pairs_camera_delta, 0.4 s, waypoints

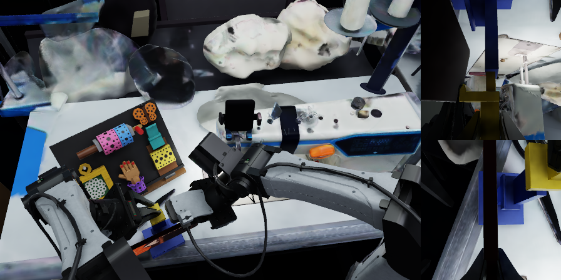R -36 172 741, -52 58 63, -45 -81 38, 9. L -121 149 718, 68 10 73, -45 -73 52, 15. Camera 820, 0 -58 -81

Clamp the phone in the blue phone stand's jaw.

R: position x=+1 y=-7 z=-2 rotation rx=+2.3 ry=-0.2 rz=+0.8 grip=-9 | L: position x=+0 y=-11 z=-15 grip=-13
